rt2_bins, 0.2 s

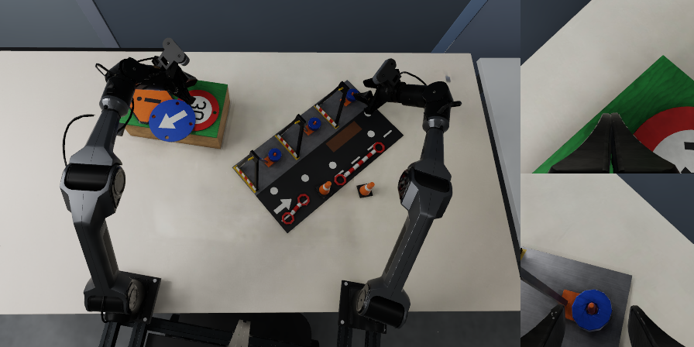R 607 -312 58, 43 62 -66, 82 -57 0, 47. L 569 182 131, 44 -51 -74, -75 -66 1, 0. Camera 43 -14 970, 30 0 -95, 4 -100 1

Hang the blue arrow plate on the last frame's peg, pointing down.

0 130 131 163 132 122 117 138 128 128 128 128 128 128 255
